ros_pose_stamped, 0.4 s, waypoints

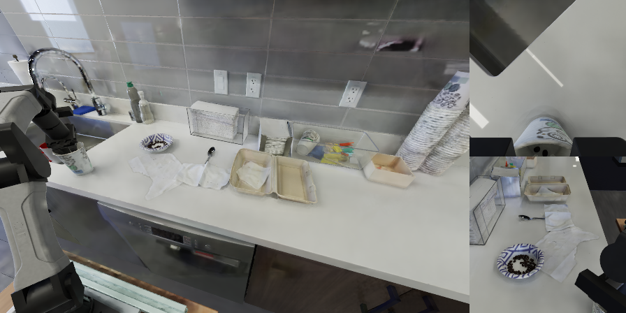R 329 359 73, 24 27 -93, 74 -68 0, 14. Camera 22 -369 482, 76 22 -61, 30 -95 3
pose: {position: {x: 0.3286, y: 0.3590, z: 0.0727}, orientation: {x: -0.900, y: -0.395, z: -0.168, w: 0.074}}
gripper: {position: 0.0142}

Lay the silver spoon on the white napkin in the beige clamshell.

pose: {position: {x: 0.3260, y: 0.3508, z: 0.1496}, orientation: {x: -0.883, y: -0.383, z: -0.250, w: 0.108}}
gripper: {position: 0.0158}
